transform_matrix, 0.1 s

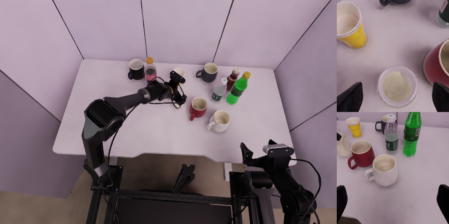R 101 -276 268, 86 15 -49, 16 -99 -2, 100. L 389 11 130, 47 -37 -80, -62 -78 -1, 79. Camera -125 46 925, 46 0 -89, 5 -100 2
right matrix: 0.486 0.157 0.860 0.101 0.055 -0.987 0.149 -0.276 0.872 -0.025 -0.488 0.268; gripper: 0.100
left matrix: 0.621 -0.625 0.474 0.389 -0.502 -0.781 -0.373 0.011 0.603 -0.006 -0.798 0.130; gripper: 0.079

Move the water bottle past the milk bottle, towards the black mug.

left matrix: 0.625 -0.620 0.474 0.386 -0.495 -0.785 -0.373 0.015 0.604 -0.001 -0.797 0.141; gripper: 0.080
